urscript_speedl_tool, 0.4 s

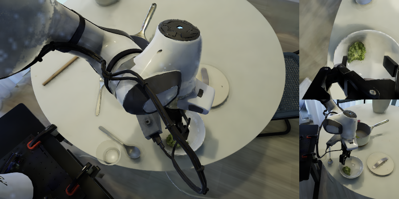R 65 561 189, 5 99 -16, -34 16 93, 68. Camera 671, 0 89 46, 100 0 0

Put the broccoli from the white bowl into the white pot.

speedl(in_tool([-0.021, -0.002, 0.020, 0.00, 0.00, 0.00]), a=5)
rq_move(47)
